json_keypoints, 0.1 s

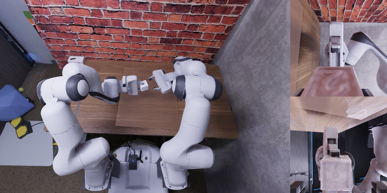R 517 -113 207, -34 94 0, -94 -34 0, 78. L 499 -38 207, 5 -100 2, 1 2 100, 52. Camera -125 -31 1111, 51 -2 -86, -1 -100 2
{"right": {"points": [557.7, -225.7, 206.4, 563.1, -96.2, 206.7, 470.9, -129.5, 206.8]}, "left": {"points": [492.9, 81.8, 204.9, 499.1, -37.5, 243.0, 498.7, -38.7, 170.8]}}

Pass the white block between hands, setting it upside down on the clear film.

{"right": {"points": [559.4, -225.1, 207.5, 564.4, -95.5, 207.6, 472.3, -129.0, 207.7]}, "left": {"points": [491.7, 82.1, 208.2, 496.3, -37.7, 242.6, 496.1, -38.0, 175.0]}}
